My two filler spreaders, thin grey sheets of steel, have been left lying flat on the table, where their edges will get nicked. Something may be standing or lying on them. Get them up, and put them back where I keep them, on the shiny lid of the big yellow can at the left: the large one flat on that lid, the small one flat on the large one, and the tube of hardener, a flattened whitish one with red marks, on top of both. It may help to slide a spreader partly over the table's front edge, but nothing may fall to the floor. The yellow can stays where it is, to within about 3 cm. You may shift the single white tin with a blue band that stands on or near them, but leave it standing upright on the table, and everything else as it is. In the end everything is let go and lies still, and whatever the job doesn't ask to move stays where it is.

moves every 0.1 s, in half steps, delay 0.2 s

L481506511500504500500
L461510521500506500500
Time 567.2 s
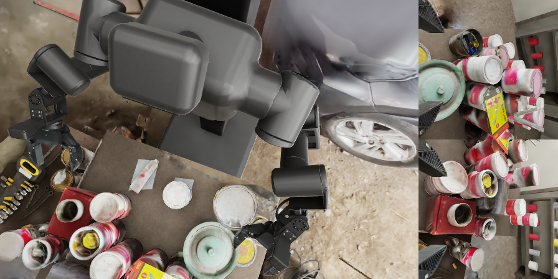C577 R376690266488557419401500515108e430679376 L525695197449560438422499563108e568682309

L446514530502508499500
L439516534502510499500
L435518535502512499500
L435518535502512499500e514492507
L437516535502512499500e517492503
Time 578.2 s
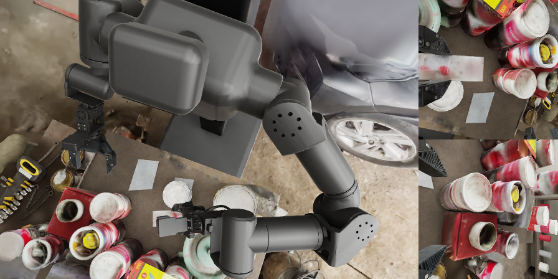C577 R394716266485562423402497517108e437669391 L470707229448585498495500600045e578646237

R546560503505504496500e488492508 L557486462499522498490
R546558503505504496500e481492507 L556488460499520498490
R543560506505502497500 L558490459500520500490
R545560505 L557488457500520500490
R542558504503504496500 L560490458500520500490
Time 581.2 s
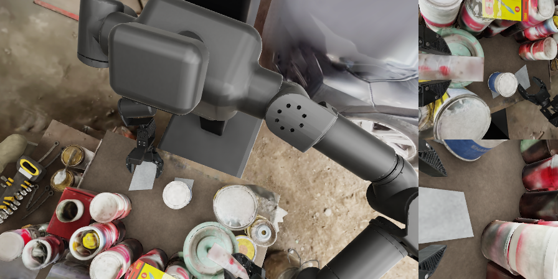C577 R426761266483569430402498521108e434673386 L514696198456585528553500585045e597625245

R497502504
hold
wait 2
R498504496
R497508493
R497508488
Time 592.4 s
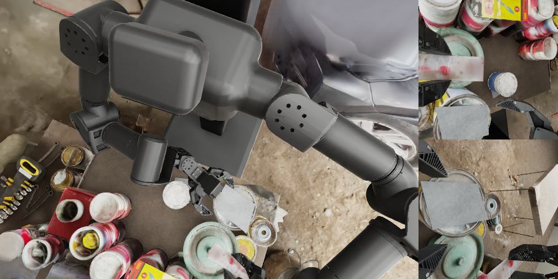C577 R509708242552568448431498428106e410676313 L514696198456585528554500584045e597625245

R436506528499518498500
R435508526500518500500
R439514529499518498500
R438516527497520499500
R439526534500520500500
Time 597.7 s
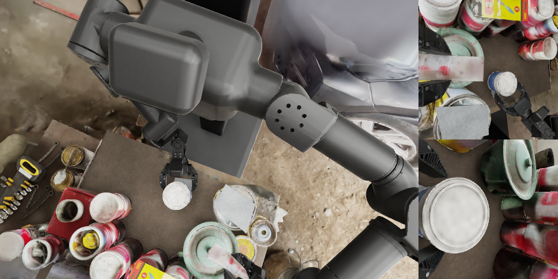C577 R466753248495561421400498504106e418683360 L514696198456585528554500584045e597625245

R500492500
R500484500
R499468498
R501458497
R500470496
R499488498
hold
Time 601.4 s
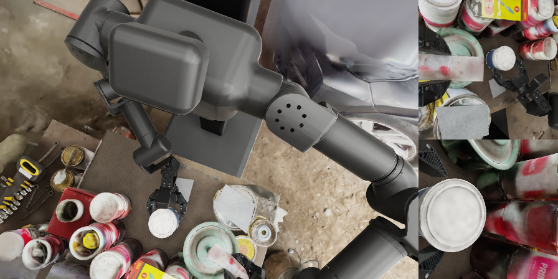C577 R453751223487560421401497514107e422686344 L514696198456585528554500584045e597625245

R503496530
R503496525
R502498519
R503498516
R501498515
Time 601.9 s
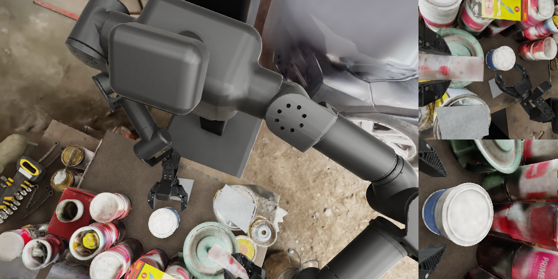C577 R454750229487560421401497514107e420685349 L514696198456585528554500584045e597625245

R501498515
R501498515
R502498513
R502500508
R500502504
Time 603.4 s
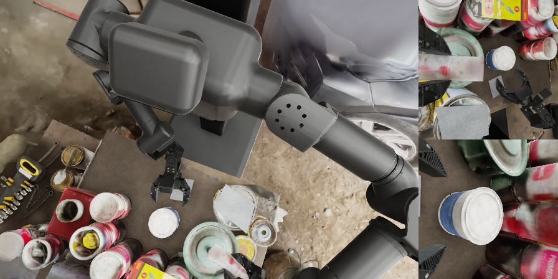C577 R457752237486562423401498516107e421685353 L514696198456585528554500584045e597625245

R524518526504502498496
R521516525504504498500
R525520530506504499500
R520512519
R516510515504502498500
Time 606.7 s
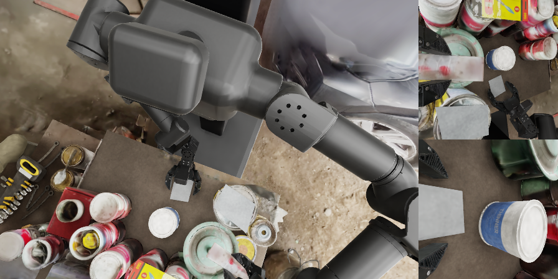C577 R467767249481569430403497523104e429687353 L514696198456585528554500584045e597625245

R499504498
R502504499
R502506499
R500500500
R500500500
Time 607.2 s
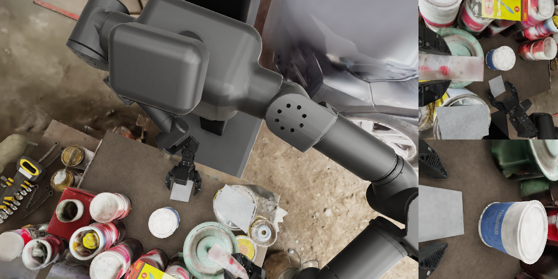C577 R467767248481569430403498523104e428687351 L514696198456585528554500584045e597625245

hold
hold
R501498502500500500489
R501496506500500500489
R502494510500500500479
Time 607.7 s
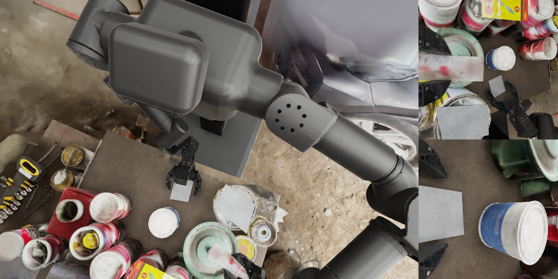C577 R467767248482569430403498523104e428687351 L514696198456585528554500584045e597625245

R504494514500500500484
R502498510500500500474
R502504508502500499480
R501506506502500499484
R501506506502500499484
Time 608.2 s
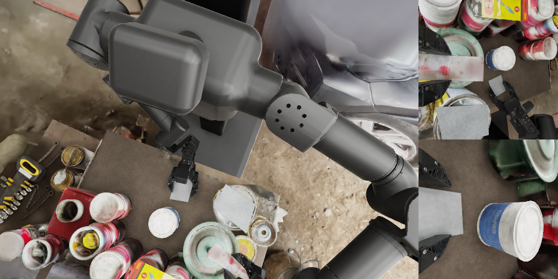C577 R467765249481568429403498524083e427686353 L514696198456585528554500584045e597625245

R501506506503500501484
R501500506
R501494506
R500460504
R501426502
R502442495
R502478495
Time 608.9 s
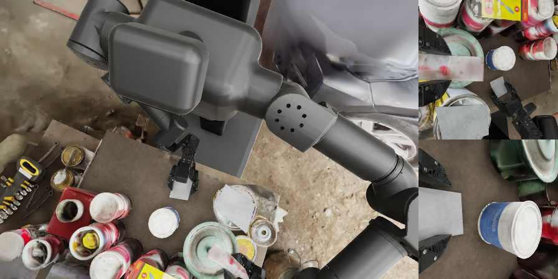C577 R467761251481570431403496523083e426686353 L514696198456585528554500584045e597625245

hold
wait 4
R503468496499488498490
R505438496499474498490
R502414490497466499490
R506406490497462499490
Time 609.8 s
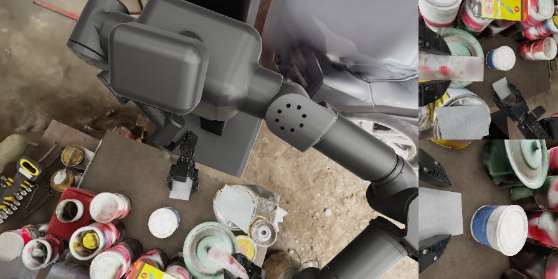C577 R468751250488570429401498515083e419684354 L514696198456585528554500584045e597625245

R506400488497462499490
R502400486497464499490e442476485
R506402484496464500490e453478480
R510404484497464499490
R520414482497464499490
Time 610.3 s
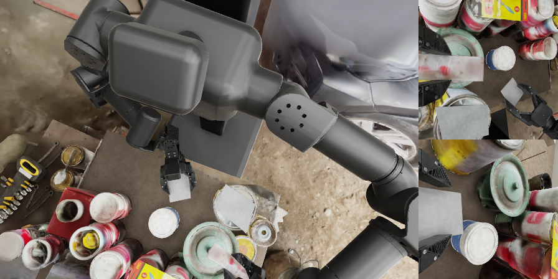C577 R471731250511570430401499484083e404679350 L514696198456585528554500584045e597625245

R528416475493464499490
R541434478496466500490
R544446477496470502490
R556458473497474499490e524510433
R560468473497476499490e529510435
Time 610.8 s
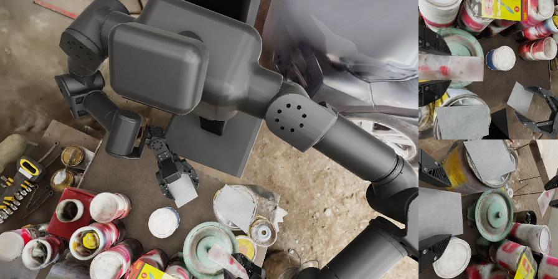C577 R479713248533570437411500454083e398676338 L514696198456585528554500584045e597625245

R567478477499480498490
R568486479497480499490
R572494483499480498490
R567498483500482500490
R569496483498484501490
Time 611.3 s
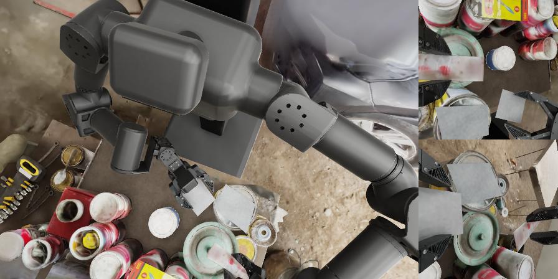C577 R496708242546569445423500436083e406677321 L514696198456585528554500584045e597625245

R569496483498484501490
R571498486500482500490e519478433
R569498483500482500490e518472431
R566498480498482501490
R567496483498484501490
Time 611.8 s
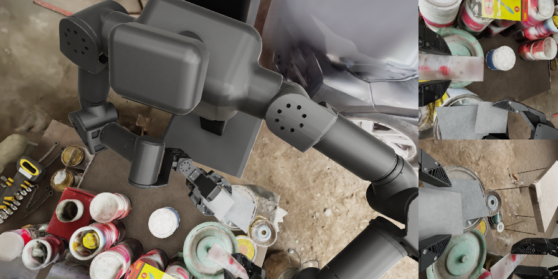C577 R513708238554569452433500426083e413675307 L514696198456585528554500584045e597625245

R562506486498484501490
R558514486500486500490e521476457
R531528492500492500490
R512532497
R499530503
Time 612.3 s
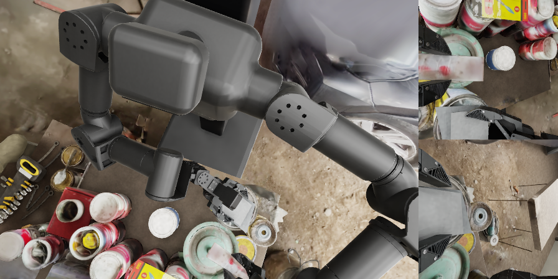C577 R527710234559569458442500419083e418671297 L514696198456585528554500584045e597625245

R498520501
R501508502500500500514
R501504502501500502512
R501502502500500500509
hold
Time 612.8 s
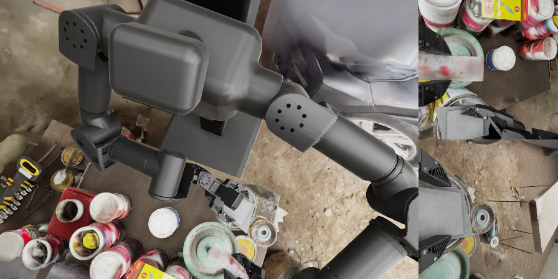C577 R527714235559569458442500418087e418670297 L514696198456585528554500584045e597625245

hold
hold
hold
R500496500500500500515
R500492500500500500515
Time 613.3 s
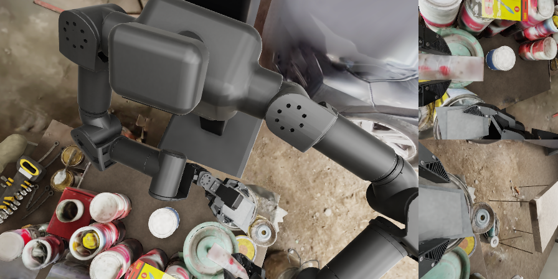C577 R527714235559569458442500418093e418670297 L514696198456585528554500584045e597625245

R495460503500500500512
R491430504500500500505e498484481
R496444497e499486483
R498476490
R498498496
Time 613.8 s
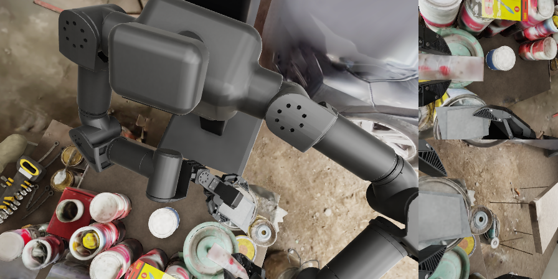C577 R526707237559570459442501418108e418669295 L514696198456585528554500584045e597625245

R498498496
R500498496
R500498496
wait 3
R480496505
R460494510
R442494512 L504504518500502500490
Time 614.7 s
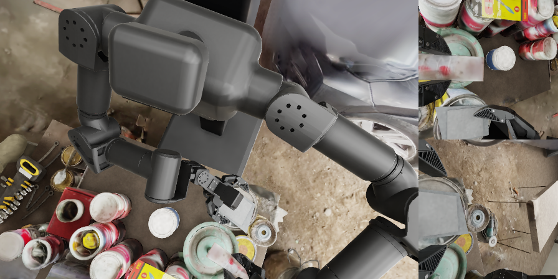C577 R525705236559569458443500418108e416668295 L514696198456585528554500584045e597624245

R436492515 L507508539499502498490
R432490515 L511514557498500496490
R432492515 L512516563498500496490
R433492517 L514518566500500496490
R434490516 L514518566499500494490
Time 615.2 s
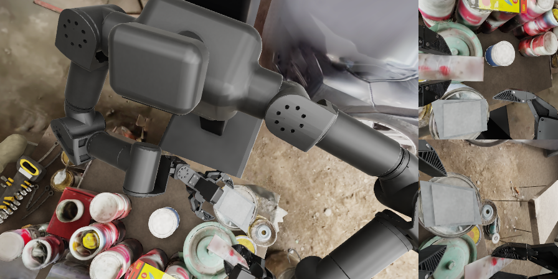C577 R510703240559569458443500418108e403666301 L515697207457586527554501584045e601621249

R434490514 L512516567
R432490515 L512516567498502496490
R432490515 L514518566498500496490
R432490515 L514518566499500494490
R432490515 L515516568
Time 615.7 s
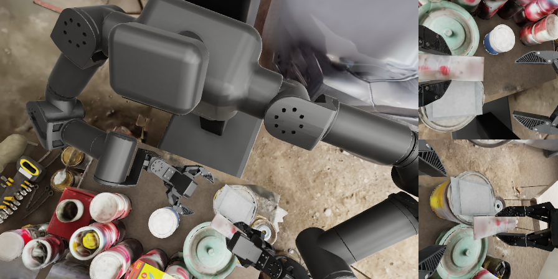C577 R495701244559569459443500418108e390661310 L517701221460588525554501584045e606615256

R432490515e454474557 L512516567498500496490
R440490513e463478553 L512524558
R447494514 L511530550500500496490
R469498510 L509536529
R488502503 L504536514
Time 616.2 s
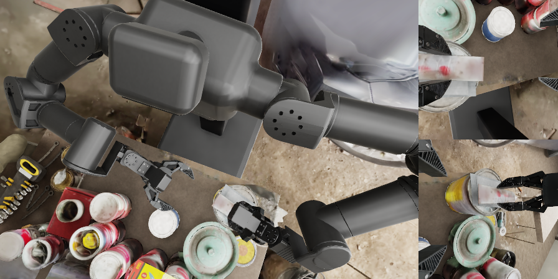C577 R480698247559569458443500418108e379654321 L519705236462590523554501584045e609609261

L503528505
L502516504
L501508502500500500514
L499504503500500500512
L499502503502500499510
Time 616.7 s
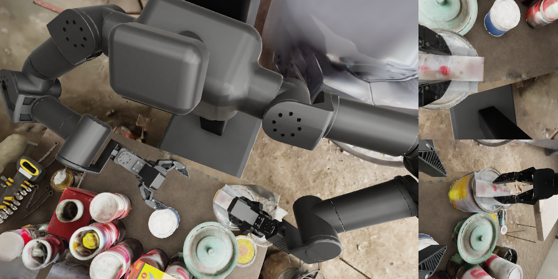C577 R477698247559569458442499418108e377652324 L520712238464590523554500584045e608611261

hold
hold
hold
hold
L502496499500500500517
L502492499500500500517
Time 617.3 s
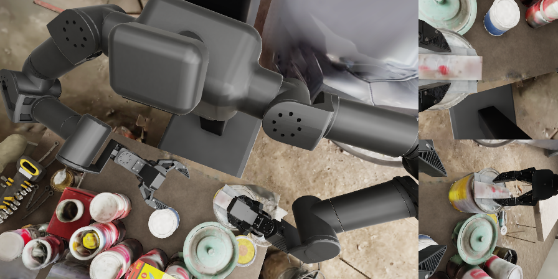C577 R477698248559569458442500418108e377652324 L520712238464590523554500584056e608611261

L502480499500500500512
L502472499
L503472496
L501478497
L499482498
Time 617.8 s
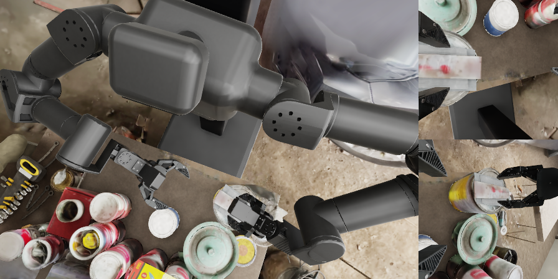C577 R477698248559569458442500418108e377652324 L521708238464590524554499584071e609609262

L501484497
L501486497
L502488499
L500488500
L500488500
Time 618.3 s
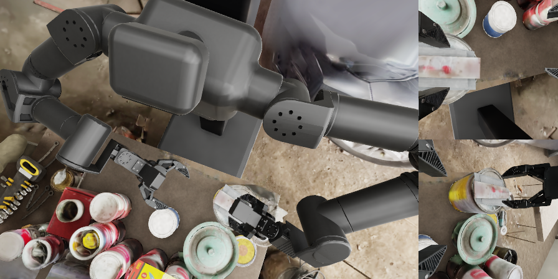C577 R477698248559569458442500418108e377652324 L521705238464590524554499584071e609607263

L499492498e498486501
L501496497e497488499
hold
hold
hold
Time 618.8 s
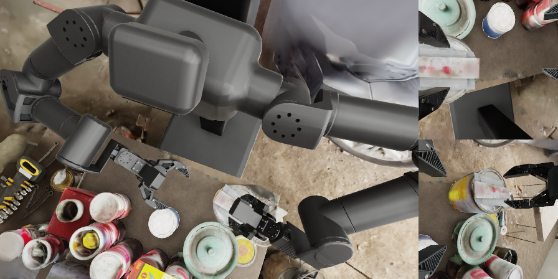C577 R477698248559569458442500418108e377652324 L521703238464590524554500584071e609605264

hold
L515486495500500500505
L530472488500500500505
L542462480498500501510
L545458479498500501508
L550458479499500498511
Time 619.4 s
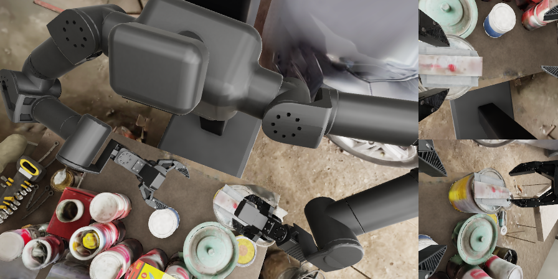C577 R477698248559569458442500418108e377652324 L525699237463590524554500584075e610602266

L548458479499500498507
L547456478498498501510
L547456478498498501507
L544462481499498498510
L539464484499500498507
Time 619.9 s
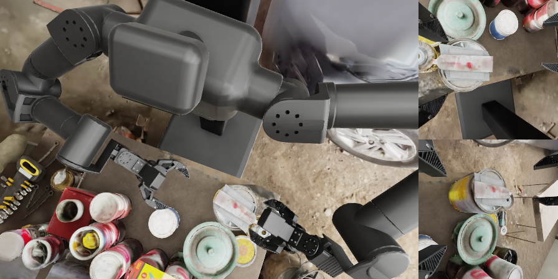C577 R477698248559569458442500418108e377652324 L536688232463590524555500584089e611593275

L522478490
L508492494
hold
hold
hold
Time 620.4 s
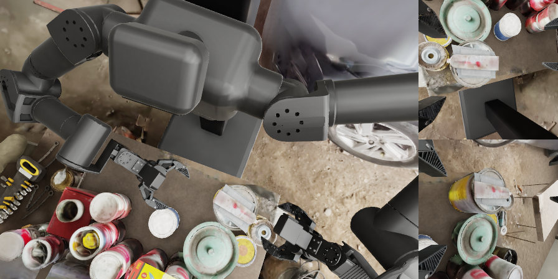C577 R477698248559569458442500418108e377652324 L542683230464590523554500584097e611590279

hold
hold
hold
hold
hold
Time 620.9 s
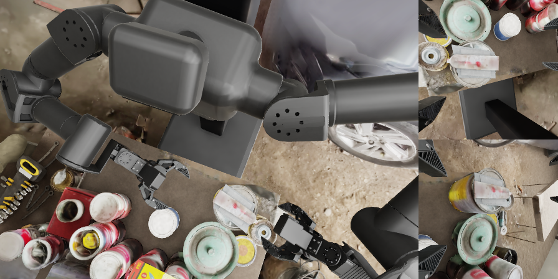C577 R477698248559569458442500418108e377652324 L543683230464590523554500584097e611590279

hold
hold
hold
hold
